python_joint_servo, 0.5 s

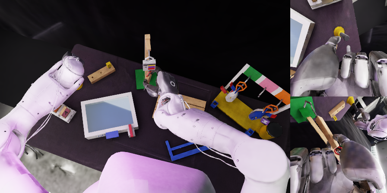R joints 110 -9 -38 86 -34 -47 -28, 540 123 213, 28 67 -69, -93 36 -3, 16, tips -47 -81 193, -46 -108 194, -27 -77 97, -7 -80 91, 11 -88 81. L joints 66 -62 22 81 -124 44 -17, 500 471 127, -16 47 -87, 94 33 0, 36, tips -50 72 194, -49 116 195, -27 77 97, -6 80 92, 12 87 83. Camera 179 28 1032, 32 10 -94, 28 -96 0
right.servo_j([1.914, -0.148, -0.658, 1.501, -0.601, -0.815, -0.490])
right.gripper.move(0.016)
right.move_thumb(-0.047, -0.081, 0.193)
right.move_index(-0.046, -0.108, 0.194)
right.move_middle(-0.027, -0.077, 0.097)
right.move_ring(-0.007, -0.080, 0.091)
right.move_little(0.011, -0.088, 0.081)
left.servo_j([1.150, -1.082, 0.381, 1.407, -2.165, 0.762, -0.299])
left.gripper.move(0.036)
left.move_thumb(-0.050, 0.072, 0.194)
left.move_index(-0.049, 0.116, 0.195)
left.move_middle(-0.027, 0.077, 0.097)
left.move_ring(-0.006, 0.080, 0.092)
left.move_little(0.012, 0.087, 0.083)

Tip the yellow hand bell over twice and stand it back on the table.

right.servo_j([1.909, -0.117, -0.689, 1.464, -0.549, -0.820, -0.445])
right.gripper.move(0.000)
left.gripper.move(0.037)
left.move_thumb(-0.050, 0.073, 0.194)
